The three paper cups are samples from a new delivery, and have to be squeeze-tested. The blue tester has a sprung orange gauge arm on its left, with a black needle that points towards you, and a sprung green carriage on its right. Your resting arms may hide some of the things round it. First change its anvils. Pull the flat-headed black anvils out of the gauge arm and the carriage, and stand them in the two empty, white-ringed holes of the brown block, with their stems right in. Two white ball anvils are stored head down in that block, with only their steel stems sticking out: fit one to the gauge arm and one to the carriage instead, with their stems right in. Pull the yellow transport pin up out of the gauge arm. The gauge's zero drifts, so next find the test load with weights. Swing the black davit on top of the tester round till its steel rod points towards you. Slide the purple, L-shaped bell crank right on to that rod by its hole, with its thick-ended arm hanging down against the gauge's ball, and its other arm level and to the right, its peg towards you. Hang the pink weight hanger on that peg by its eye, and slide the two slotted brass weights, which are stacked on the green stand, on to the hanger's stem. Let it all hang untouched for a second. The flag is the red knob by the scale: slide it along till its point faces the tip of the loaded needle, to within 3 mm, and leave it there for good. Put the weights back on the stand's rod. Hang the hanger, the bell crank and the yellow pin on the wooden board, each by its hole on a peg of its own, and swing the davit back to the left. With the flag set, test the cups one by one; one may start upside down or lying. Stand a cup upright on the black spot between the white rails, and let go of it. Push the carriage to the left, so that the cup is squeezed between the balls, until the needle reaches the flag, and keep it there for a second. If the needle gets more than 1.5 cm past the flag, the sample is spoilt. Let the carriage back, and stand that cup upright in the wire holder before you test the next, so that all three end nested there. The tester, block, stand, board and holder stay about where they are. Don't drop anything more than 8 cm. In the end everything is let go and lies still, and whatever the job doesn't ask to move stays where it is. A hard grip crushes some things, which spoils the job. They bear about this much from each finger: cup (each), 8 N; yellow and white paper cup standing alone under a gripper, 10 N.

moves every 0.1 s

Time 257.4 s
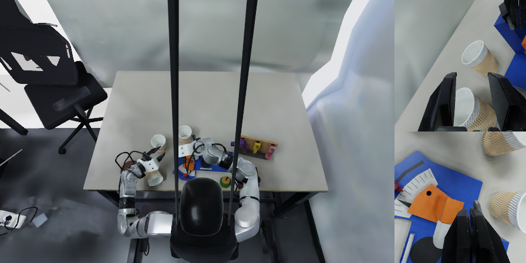C559 R483738367452585522478465591000e540701329 L459726366565516574546569444031e431729287

R491501515
R494501514
R496501513
R496500512
R498500509
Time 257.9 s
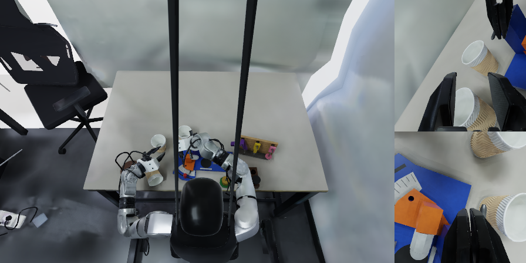C559 R481739373453585522478465591000e534700330 L459726366565516574546569444031e431729287

R498500508
R499500509
R499500509
R499499509
R499499507
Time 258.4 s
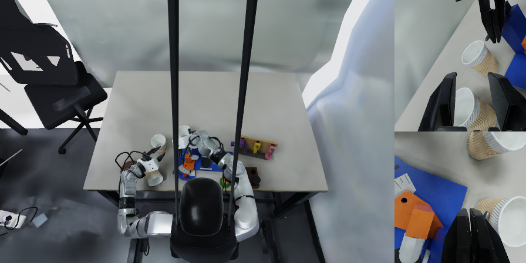C559 R479739375452586520476466591000e530699329 L459726366565516574546569444031e431729287

R501498507
R502498507
R503498507503501500500
R503497507503501500500
R503497507503502500500
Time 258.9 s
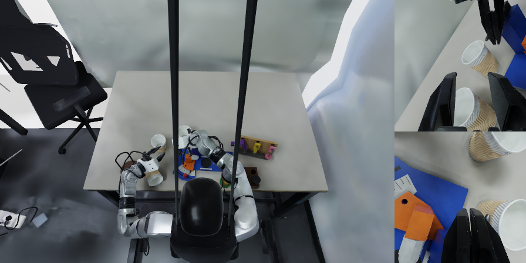C559 R479739374452586518475467591000e529699329 L459726366565516574546569444031e431729287

R503497507503502500500
R503497507503502500500
R503497502504502500500 L488490500
R503497498504502500500 L476481500
R503498498503502500500 L477482501
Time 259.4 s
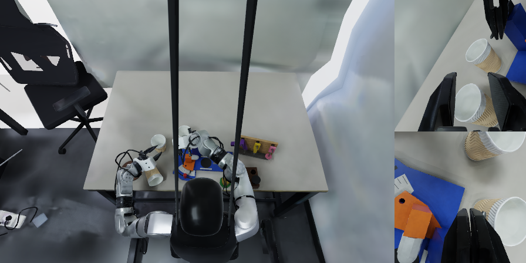C559 R479738375452585522477463590000e531699329 L455723365566517573544570444031e429726288

R506496496 L476481501
R508492494 L473478500
R506493494 L476481500
R505491491 L487490500
R504487490 L495497501
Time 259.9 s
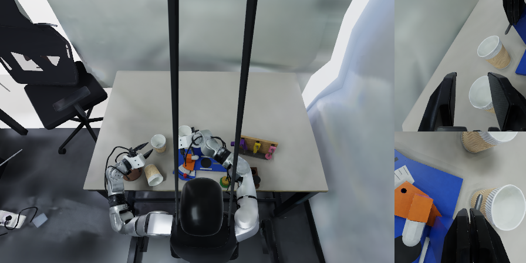C559 R484735375454585525479462590000e535698330 L447717365566517573545569444031e427723289

R498486485503492498514 L498498501
R489489480507485495509 L498498501
R484494477510480493518 L498498501
R485498478511479492512 L499499501
R485500479511479492517
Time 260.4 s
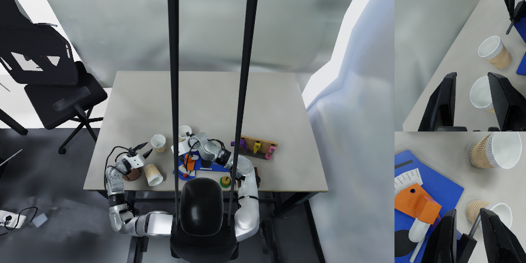C559 R479730368454585525458454578022e537695330 L447716366566517574545569444031e427723290

R485501479511480492510
R486503479511480492513
R485505478511479492509
R484506478511479492513
R484507478511479492509
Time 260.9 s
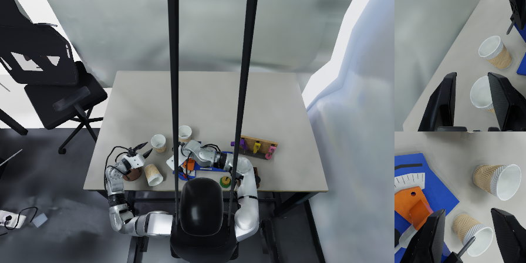C559 R473731361457586527433449554042e535694330 L447716366566516574546569444031e427723290

R485508478511480492518
R485509479511480493514
R486510479511480493517
R486510479511480492511
R486511479511480492514
